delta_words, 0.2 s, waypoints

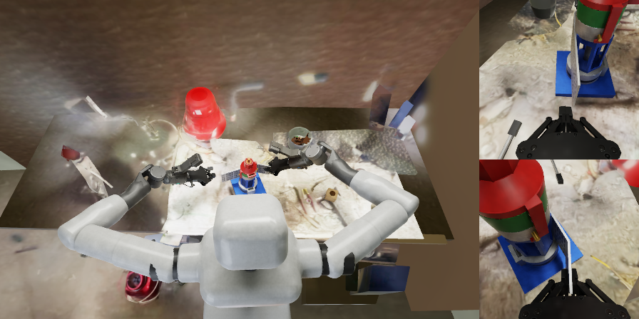R 113 1025 572, -71 68 17, 23 0 97, 3. L -123 1021 535, 82 50 29, 33 0 -94, 0. Camera 1135, -1 86 52, 100 1 0

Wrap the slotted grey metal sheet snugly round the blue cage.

R left 1 away 1 tipright 1 close 3 L right 21 down 12 away 6 tipaway 0
